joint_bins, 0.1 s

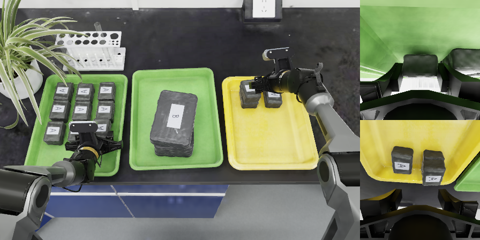R joints 4 118 -90 9 34 -12, 525 -250 129, 57 12 -82, -17 98 2, 72. L joints -9 105 -30 -16 -30 6, 382 268 38, 77 2 -64, -3 100 -1, 53. Camera -25 6 896, 48 1 -88, 2 -100 -1

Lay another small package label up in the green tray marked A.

128 128 128 129 128 128 215 128 129 128 129 128 128 35
